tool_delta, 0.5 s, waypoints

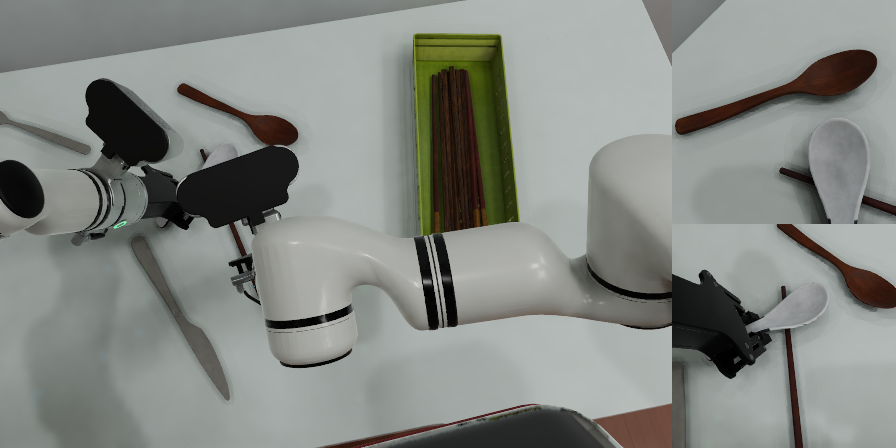R -71 714 259, -16 90 41, 93 0 36, 20. L -180 766 354, 28 86 43, 73 10 -68, 17. Camera 781, 0 92 38, 100 0 0

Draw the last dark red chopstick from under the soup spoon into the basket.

R492479513501500499501 L500500500500499501497
